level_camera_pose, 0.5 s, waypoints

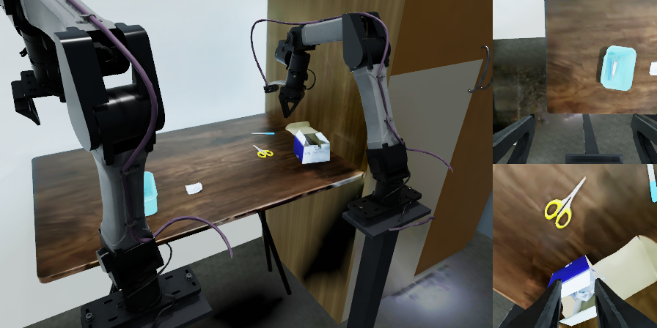R 136 401 1084, -16 99 3, 35 3 94, 29. L -356 241 641, -21 90 39, 88 0 48, 89. Camera 549, 0 48 88, 100 0 0
R534600521484599503535503594029 L411560410479590539588500548089

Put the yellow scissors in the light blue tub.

R516605527491599511573500569040
